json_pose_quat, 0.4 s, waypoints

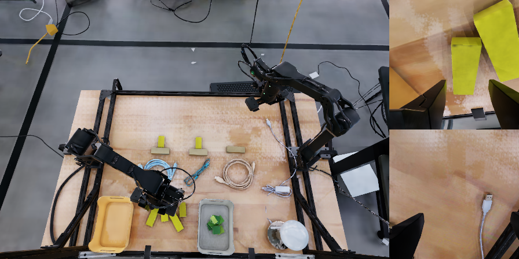R 227 -284 138, 1 0 -100, 44 -90 1, 80. L -213 171 44, -38 14 -91, -30 -95 -3, 36. Camera -298 11 1043, 41 0 -91, 2 -100 1
{"right": {"position": [0.227, -0.284, 0.138], "rotation": [0.003, 0.974, 0.228, 0.004], "gripper": 0.080}, "left": {"position": [-0.213, 0.171, 0.044], "rotation": [0.043, -0.968, 0.144, 0.203], "gripper": 0.036}}

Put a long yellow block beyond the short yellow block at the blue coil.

{"right": {"rotation": [0.003, 0.974, 0.227, 0.004]}, "left": {"position": [-0.224, 0.175, 0.017], "rotation": [0.045, -0.968, 0.145, 0.202]}}
